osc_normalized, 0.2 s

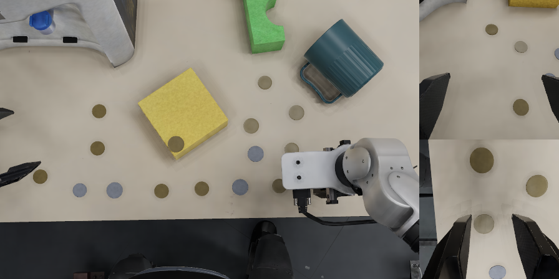R 222 -169 33, -2 26 -97, 100 9 0, 35. L 255 267 78, 39 -66 -64, -82 -56 7, 85. Camera 138 -15 852, 16 1 -99, 5 -100 0

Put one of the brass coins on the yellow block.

[-0.005, -0.031, -0.022, -0.003, -0.001, -0.005, 0.16, 0.000, 0.000, 0.000, 0.000, 0.000, 0.000, -1.00]
